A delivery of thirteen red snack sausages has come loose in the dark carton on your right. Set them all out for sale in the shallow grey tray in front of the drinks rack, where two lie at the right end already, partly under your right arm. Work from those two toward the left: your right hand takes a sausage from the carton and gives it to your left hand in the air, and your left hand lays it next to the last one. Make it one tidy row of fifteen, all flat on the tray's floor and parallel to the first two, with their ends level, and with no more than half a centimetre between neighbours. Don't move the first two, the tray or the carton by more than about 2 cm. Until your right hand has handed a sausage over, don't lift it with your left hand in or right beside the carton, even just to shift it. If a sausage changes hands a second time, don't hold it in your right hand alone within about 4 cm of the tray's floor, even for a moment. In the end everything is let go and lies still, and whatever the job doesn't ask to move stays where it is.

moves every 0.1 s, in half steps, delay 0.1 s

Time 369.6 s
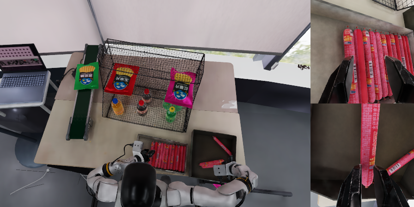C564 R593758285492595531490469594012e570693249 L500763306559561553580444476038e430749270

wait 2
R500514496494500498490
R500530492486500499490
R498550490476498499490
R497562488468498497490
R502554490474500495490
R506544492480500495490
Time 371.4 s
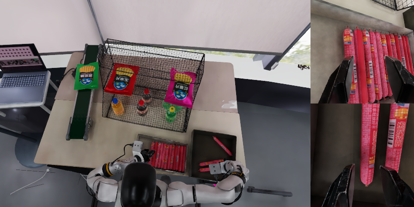C564 R593774283494599509490490599029e572702253 L500763306559561553580444476038e430749270

R500514502
R500520502
R498522502
R500514500500500500492
R500508498500500500492
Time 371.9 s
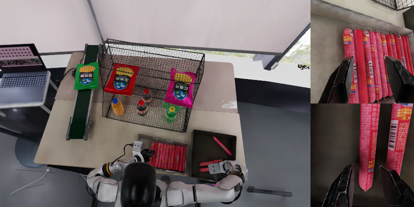C564 R592776283494599510489490599027e573703254 L500763306559561553580444476038e430749270

R500504496
R500504496
R500504496
R500504496
R498504498498500500486
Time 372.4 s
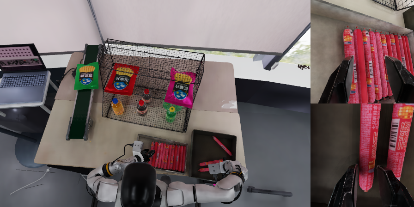C564 R593777283494599510489490599021e573703254 L500763306559561553580444476038e430749270

R498502498500500500486
R498502498500500500492
R500502498500500500492
R500502498498500500492
hold
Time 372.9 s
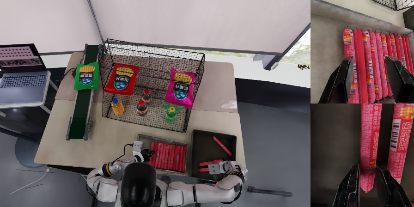C564 R593777283494599510490489599016e572703254 L500763306559561553580444476038e430749270

hold
R500482500502500502490
R498464500
R498438504516500503490
R499422512530500503490
R495416514536500506490
R490420510536500508490
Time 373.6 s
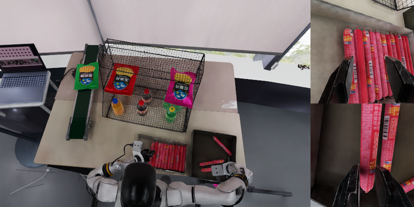C564 R594766282494598518489481598016e571697251 L500763306559561553580444476038e430749270

R492446510524500507490
R496474506512500503490
R498492506506502502490
R500492506
R502492506
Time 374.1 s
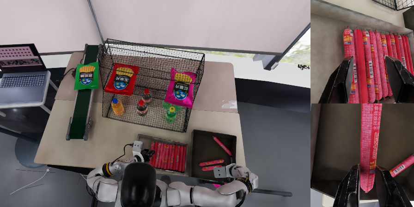C564 R592759283491595529490470595016e569692249 L500763306559561553580444476038e430749270

R502492506
R502494504
R500496502
hold
hold
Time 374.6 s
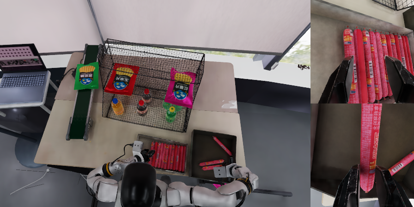C564 R592758283491595531490469594016e569692248 L500763306559561553580444476038e430749269

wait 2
R486496509504490498490 L502496502502502498500
R473490517510480498490 L504494502504502496500
R451486524512468495490 L508490502506504490500
R437486531516462495490 L508488504507504486500
R428486537516460495490 L510486506509502486500
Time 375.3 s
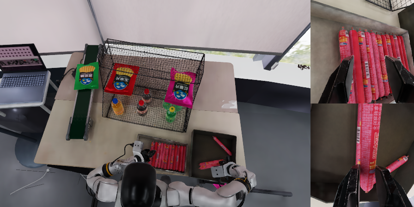C564 R587755287489592536480462590016e567689247 L501762306563558552576441474038e430749269

R426490541516460495490 L512486505509502486500
R445494531512470497490 L508490504508502490500
R447494530512470497490 L510492504506502490500
R440492535514468495490 L512492503505502488500
R446490535512472495490 L510494504506502490500
